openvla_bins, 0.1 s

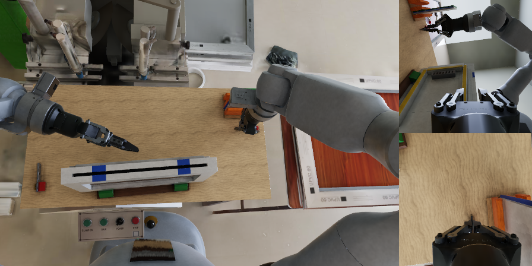R 123 -13 925, -16 27 95, 10 -95 29, 3. L -146 33 674, 93 35 12, 18 -15 -97, 29. Camera 1068, 16 -27 -95

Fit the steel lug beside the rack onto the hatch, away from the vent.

128 128 128 128 128 128 0 128 127 126 142 128 134 60
